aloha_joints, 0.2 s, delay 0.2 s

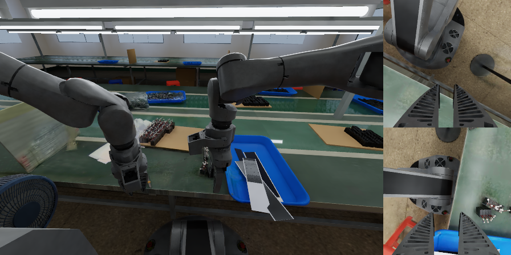R joints 14 -33 -99 -121 46 -79 47, 146 -57 95, 0 0 -100, 99 10 0, 59. L joints -50 56 154 -139 8 10 -58, 129 224 69, 15 8 -99, -43 90 0, 31. Base. Camera -239 25 550, 86 0 -51, 1 -100 0
[-0.869, 0.975, 2.685, -2.427, 0.135, 0.181, -1.008, 0.26, 0.246, -0.567, -1.732, -2.115, 0.808, -1.378, 0.818, 0.49, 0.000, 0.000, 0.000]

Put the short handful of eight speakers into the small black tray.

[-0.869, 0.975, 2.685, -2.427, 0.136, 0.181, -1.008, 0.26, 0.246, -0.568, -1.732, -2.115, 0.808, -1.379, 0.818, 0.50, 0.020, -0.002, 0.006]
